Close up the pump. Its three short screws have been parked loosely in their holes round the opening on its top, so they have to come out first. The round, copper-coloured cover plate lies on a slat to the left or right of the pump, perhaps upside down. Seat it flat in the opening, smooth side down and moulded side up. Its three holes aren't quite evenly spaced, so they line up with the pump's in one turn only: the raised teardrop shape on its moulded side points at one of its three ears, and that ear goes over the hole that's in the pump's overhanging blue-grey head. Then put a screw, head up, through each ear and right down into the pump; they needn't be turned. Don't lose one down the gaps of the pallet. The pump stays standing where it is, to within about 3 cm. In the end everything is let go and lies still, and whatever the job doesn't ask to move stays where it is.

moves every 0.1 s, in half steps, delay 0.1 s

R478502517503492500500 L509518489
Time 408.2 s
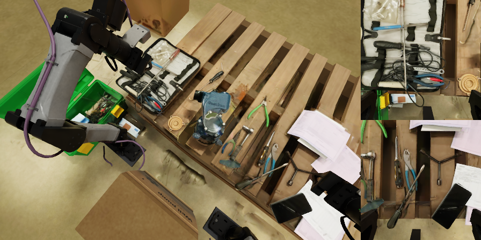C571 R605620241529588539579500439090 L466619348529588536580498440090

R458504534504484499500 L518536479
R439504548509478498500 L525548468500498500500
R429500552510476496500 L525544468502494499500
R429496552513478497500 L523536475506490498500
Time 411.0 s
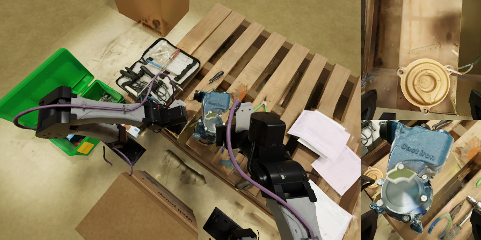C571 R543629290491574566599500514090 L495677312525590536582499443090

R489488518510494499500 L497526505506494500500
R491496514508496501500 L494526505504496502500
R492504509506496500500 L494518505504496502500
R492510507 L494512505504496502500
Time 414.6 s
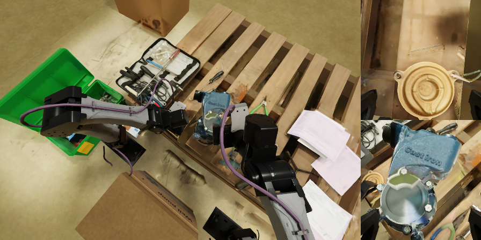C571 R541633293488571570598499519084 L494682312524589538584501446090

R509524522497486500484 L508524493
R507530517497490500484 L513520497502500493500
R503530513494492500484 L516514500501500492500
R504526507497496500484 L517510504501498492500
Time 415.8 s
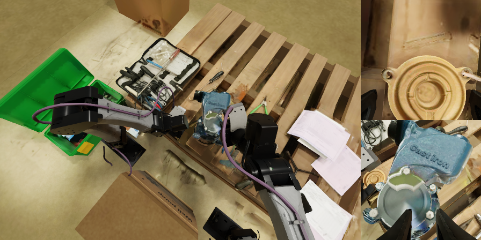C571 R541637295481570569596499527023 L494690311523590538584502446090

R508534506 L511496504
R508530506 L510496502
R509528508 L510496502
R508526506 L511496501
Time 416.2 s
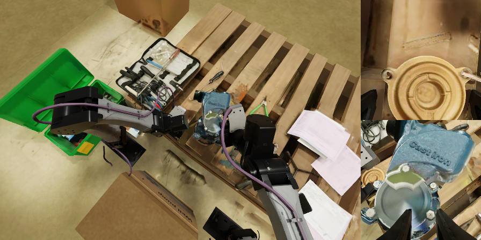C571 R541639295481570569596499527023 L494690311523590538584502446090

R508526506 L510496502
R508524506 L511496504
R508522506 L511496504
R508522506 L510496502
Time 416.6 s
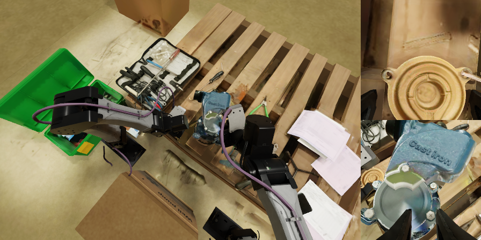C571 R541640295481570569596499527023 L494690311523590538584502446090

R510522505 L510496502
R510522505 L510496502
R508522503 L510496502
R508522503 L510496502
R508522503 L510496502
R508522503 L507496502
R508522503 L506498500
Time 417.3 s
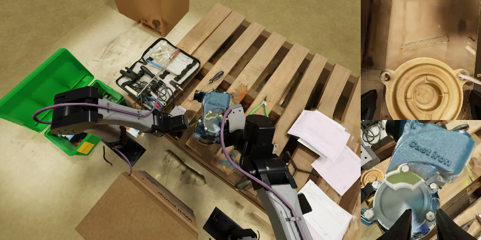C571 R541640295481570569596499527023 L495690311524589538584501446090

R508520503 L504498502
R505512503 L504498502
R501504502 L504498502
hold
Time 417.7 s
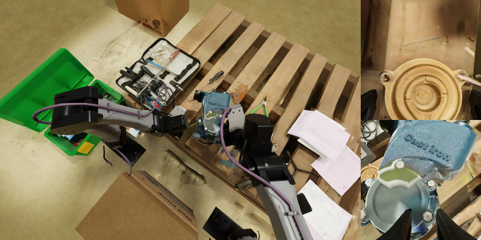C571 R542642295482572568596499526023 L495690311524589538584500446090

hold
hold
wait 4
R503502500 L503498497499500498492
R504506502 L503498497499500498492
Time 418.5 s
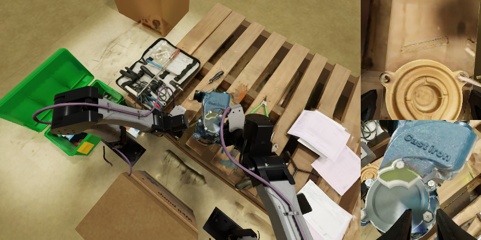C571 R542642295482571568596499526023 L495690312524589538584501445088

R504510502 L502498499499500498484
R504512502 L503498500500500497484
R504510502 L497498500502500499484
R503508503 L490496501502500499490
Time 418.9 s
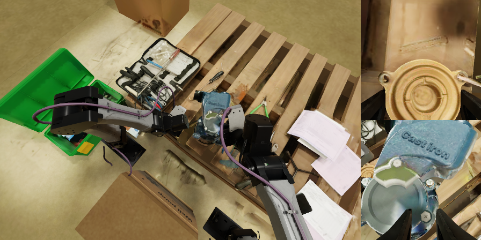C571 R542644295482572567597499526023 L495690311525589538584500445070

R501506502 L483496502502500499492
L474494504502500499492
L471490504
L471488504
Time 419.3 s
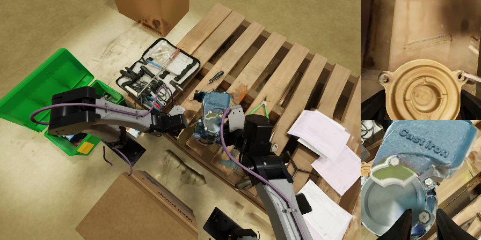C571 R542645296482572568597499526023 L493690312525589538584500445070

L480482502
L486480499
L490478501
L493476501
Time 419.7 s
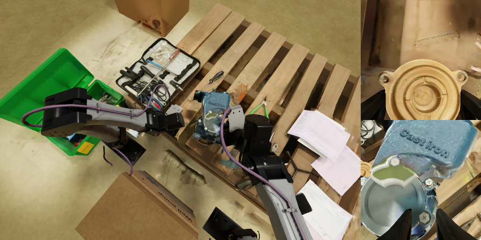C571 R542645296482571568597499526023 L491688312525589538584500445070

L497474500
L501470502
L507472502
L510474502
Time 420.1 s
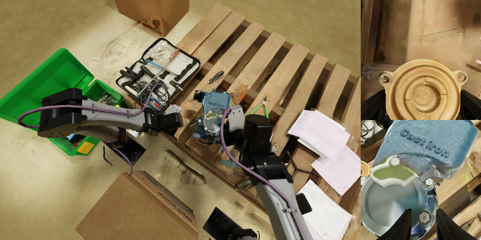C571 R542645296482571568596499526023 L489687312523590538584502445070

L510478502
L510480502
L511480504502498493490
L513480502502498493490
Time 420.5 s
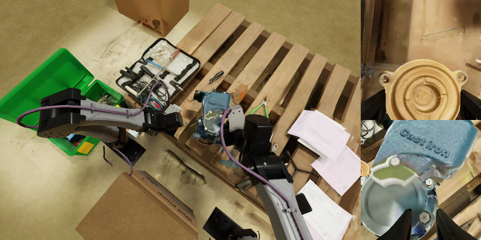C571 R542645296482571568596499526023 L488687312522590538584502445070

L513478502502500493490
L513480502502500493490
L513480502502500493490
L511480504502498493490
L511480504502498493490
L511480504502498493490
L514480504502500493490
R500500500500500500492 L514480504502500493490
R500500500500500500492 L511482504502500493490
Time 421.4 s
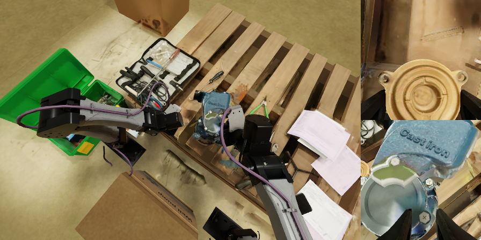C571 R542645296482571568596499526021 L489686312523590537584502445070

R500500500500500500487 L507486502
R500500500500500500489 L507486502
R500498500500500500492 L505488503
R500498500500500500493 L505488503
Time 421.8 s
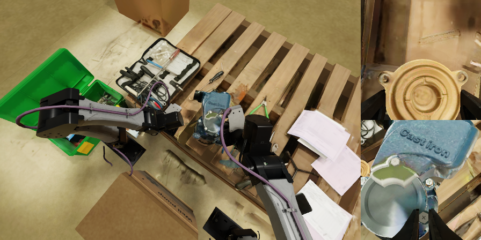C571 R542645296482571568596499526009 L489685312523590537584501445070

R500498500500500500495 L505488503
R500498500500500500495 L507488502
L507488502
L507490502
L506492500
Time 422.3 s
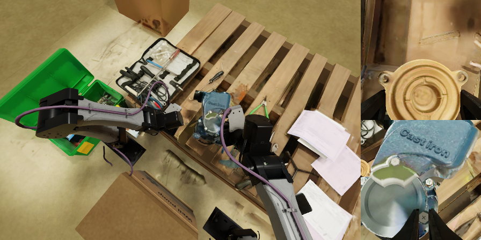C571 R542645296482571568596499526009 L489685312524590538584501445070

L506492500
L506492500
L506492500
L506492500
L506492500
L504494502
L501496502
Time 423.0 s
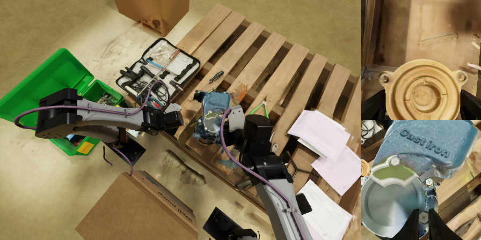C571 R542645296482571568596499526009 L490684312525589538584500445070

hold
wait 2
R501490502 L500500500500508500490
R501480502 L501498502500516500490
R501468502 L501498502500528500490
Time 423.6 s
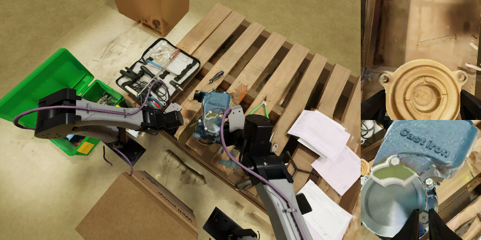C571 R542645296482572567597500526009 L490684312526589538583500444069

R500458503 L500500500500538500490
R500456503 L499504496501548502490
R500458503 L498510491500554503490
R499466530500502500492 L499512490498556504490
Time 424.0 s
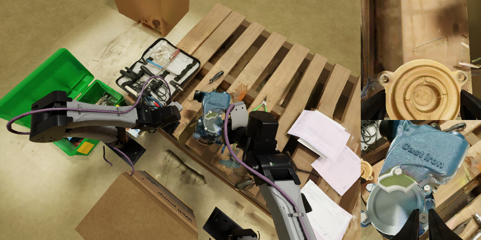C571 R543638296482571568597499526009 L490681313532589534573499432069

R502474557497506500492 L502510490498556501490
R501486552497506500492 L505510490497544500490
R503492558497508500492 L505510488499544498490
R506490561497510500492 L507510486499544498490
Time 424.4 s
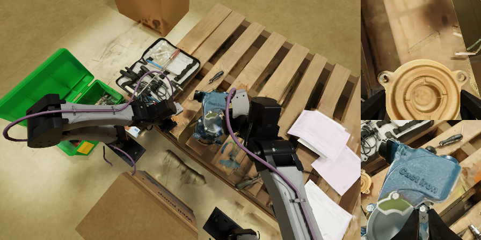C571 R542634304482571568597499526009 L490681313537589526557500418069

R505484570500510500492 L505508488499540498490
R504492563500510500492 L506506489497544497490
R505500549497510500492 L506506489497550497490
R504504531497508500492 L506506489497556497490
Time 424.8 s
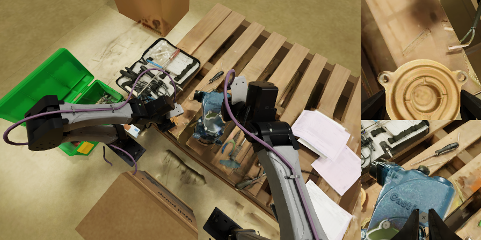C571 R543632315484571569597499523009 L489681313540590519541501409069

R503506519500508500492 L508504485497560497490
R503512503500506500492 L510506481496562495490
R501512502 L510508481495562497490
R501516502 L514504482495562497490
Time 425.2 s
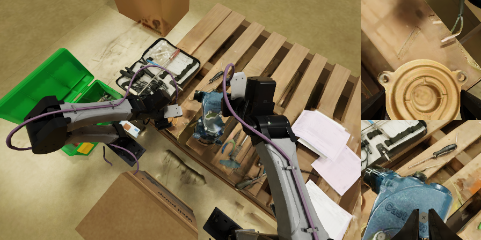C571 R543633318485571568598499522009 L488682314543590509518501402069

R501516502 L514502482495564494490
R501516504 L514502482495564494490
R501514504 L511504479493564495490
R501510504 L510504478493564495490
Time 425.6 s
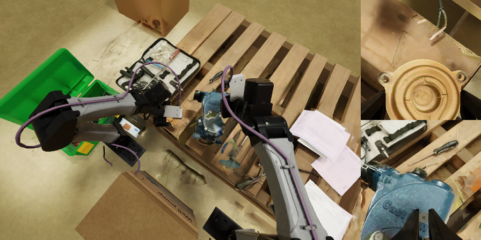C571 R543635318485572568598500522009 L489682314543590498492501400069

R501510504 L507504478492562494490
R500510503 L504504478490562495490
R500510503 L503504476490560495490
R500510503 L503504473488560495490
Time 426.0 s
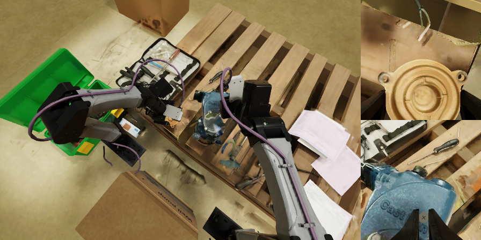C571 R543637318485572567598500522009 L490683315540591487465502406069

R501506504 L500506473488560495490
R501502504 L499506472486560496490
R501500504 L496506469486560496490
L494506468485554498490
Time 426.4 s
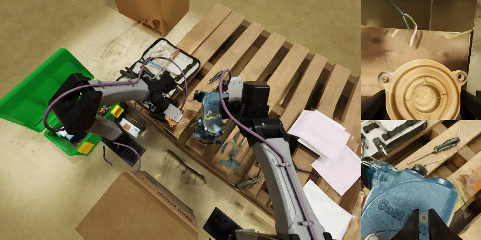C571 R543639318485572568598500522009 L491683316535591478441503419069

L494508468485550498490
L491510468483538499490
L491512468482530497490
L491512468480518499490
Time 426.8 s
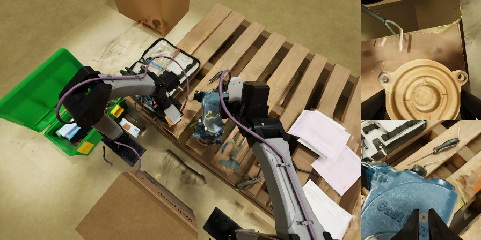C571 R543639318486572568598499521009 L491684316529591472424504435069

R501496502 L492514470480510499490
R500492500 L496514471480504499490
R500492500 L496516471482502500490
R500492497 L497518473482500500490
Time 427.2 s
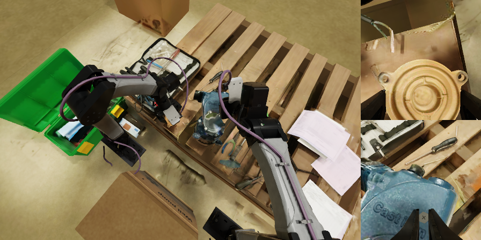C571 R544640318487572568598499519009 L490685316527591469420503440069

R500492497 L497520473483500499490
R500494497 L497520473482500497490
R500492497 L495520473482500497490
R499492498 L492520470482500500490
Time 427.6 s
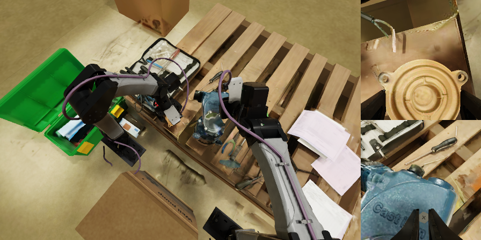C571 R544640318487572569598499519009 L491687316527591470420504440069

R497492497 L491518468482500500490
R499492498 L489516467482500500490
R500492497 L488516465480500502490
R500492497 L488516465480500502490
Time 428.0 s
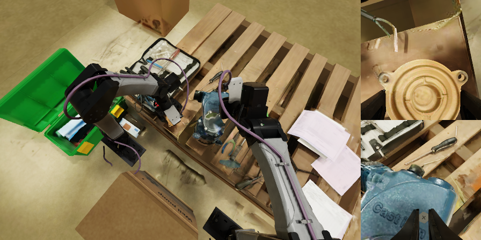C571 R544640318487572569598499519009 L491687317528591470420504440069

R499492498 L488516465480500502490
R499492498 L488514465480500502490
R500492497 L488514465480500502490
R500492497 L488514465480500502490
R497492497 L488514465480500502490
R497492497 L488514465480500502490
R499492498 L489512470482500500490
R500492497 L496504480489500499490
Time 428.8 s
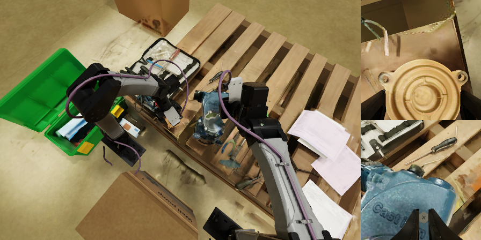C571 R544640318487572569598499519009 L490689314527590466420501440069

R500492497 L498500489493500498490
R499492498 L499498493
R497492497 L499498493
R497492497 L498498494
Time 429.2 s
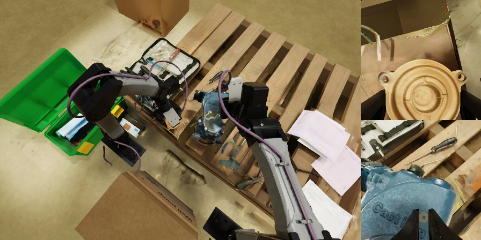C571 R544640318487572569598499519009 L490689313527589464420500440069

R500492497 L498498494
R500492497 L498500494
R500492497 L498500494
R497492497 L498500494
R497492497 L499498496
R499492498 L499498496
R500492497 L499498496
R500492497 L499500496
R500492497 L497500497
R499496498 L499502498
R499498498 L500504500
R499500498 L499504498497500500521
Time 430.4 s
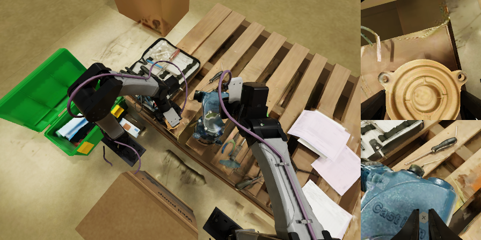C571 R544640319487572569598499519009 L490689313527589463420500440069

R500504500 L500504500497500500521
R500504497500500500515 L500502500498500501515
R500504497498500501515
R499502496497500500512
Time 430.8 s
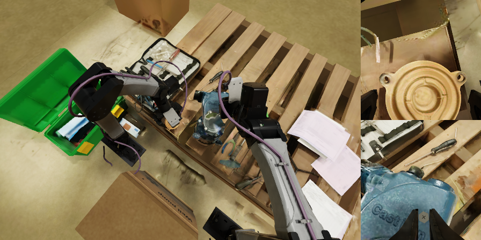C571 R544640319487571569598499519016 L490689312528588462420499440089

hold
hold
hold
hold
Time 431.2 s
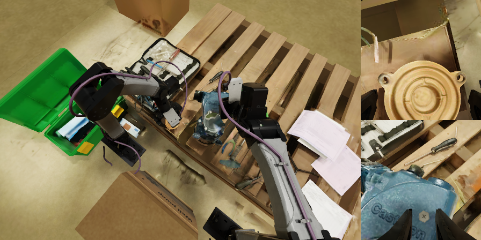C571 R544640319487571569598499519022 L490690312527588462420499440089

hold
hold
hold
R501496502
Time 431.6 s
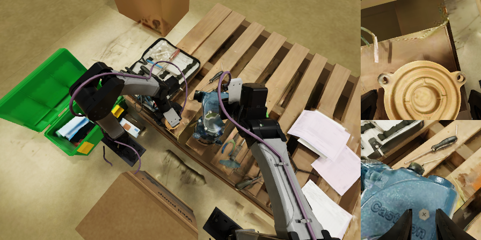C571 R544641318487572568598499519022 L490690312527588462420499440089

R500494503
R500494503
R500494503
R500494503
R500494503
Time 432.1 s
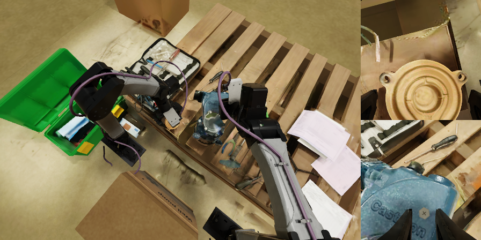C571 R544641318487572568598499519022 L490690313527589462420499440089

R500494503
R500494503
R500496503
hold
hold
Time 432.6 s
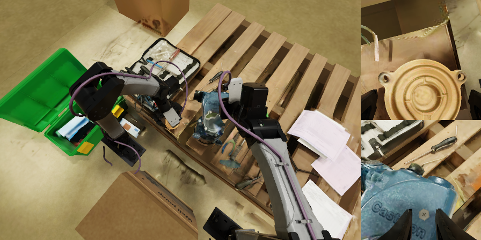C571 R544640318487572568598499519022 L490690313527589462420498440089

hold
R500490500 L500488500
R500480500 L500476500
R500470500 L500460500
R500466500 L500448500
